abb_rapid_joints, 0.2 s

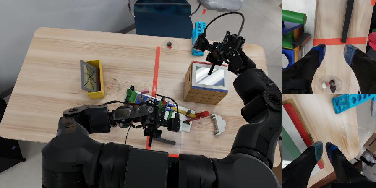R joints 71 27 -76 38 24 44 -35, 476 -201 175, 42 2 -91, 87 -29 39, 5. L joints -36 -19 78 98 -35 -20 76, 179 -12 87, 2 -18 -98, -100 7 -3, 30. Camera -6 22 863, 38 5 -92, 13 -99 0
T_ROB_R: MoveAbsJ [71.0,27.1,-75.8,37.9,24.3,44.2,-34.9], vmax, fine, tool0;
T_ROB_R: g_MoveTo 4.7;
T_ROB_L: MoveAbsJ [-35.9,-18.9,78.2,97.5,-34.6,-20.4,76.5], vmax, fine, tool0;
T_ROB_L: g_MoveTo 29.8;

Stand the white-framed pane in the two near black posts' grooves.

T_ROB_R: MoveAbsJ [70.7,25.6,-76.7,35.9,23.0,43.5,-33.8], vmax, fine, tool0;
T_ROB_R: g_MoveTo 3.8;
T_ROB_L: MoveAbsJ [-32.8,-15.0,78.8,94.8,-30.7,-21.2,78.6], vmax, fine, tool0;
T_ROB_L: g_MoveTo 30.4;
